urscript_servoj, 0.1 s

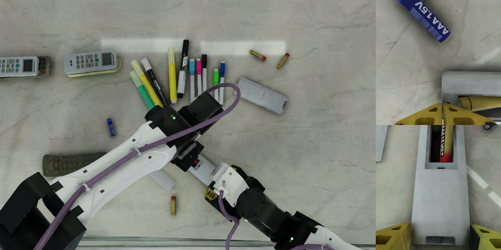R joints 56 84 13 30 4 4, 186 -59 14, 48 57 -67, 77 -64 0, 44. L joints -47 116 81 -54 -3 -8, 260 34 29, 4 2 -100, -63 -78 -4, 0. Camera 151 -1 847, 20 1 -98, 0 -100 -1
servoj([0.9732, 1.4615, 0.2186, 0.5186, 0.0687, 0.0689]) # right
rq_move(134) # right
servoj([-0.8265, 2.0230, 1.4203, -0.9438, -0.0509, -0.1465]) # left
rq_move(255) # left

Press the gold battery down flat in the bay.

rq_move(162) # right
servoj([-0.8744, 2.0464, 1.3990, -0.9091, 0.0053, -0.1872]) # left
